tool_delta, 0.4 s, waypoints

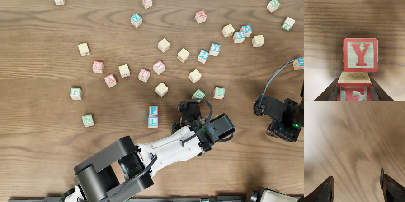R 377 796 196, -8 100 3, 50 1 87, 48. L 129 871 195, -1 94 35, 100 1 1, 29. Camera 900, 3 95 32, 100 -3 0

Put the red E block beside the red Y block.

R500500500500500500501 L501504505500500501484
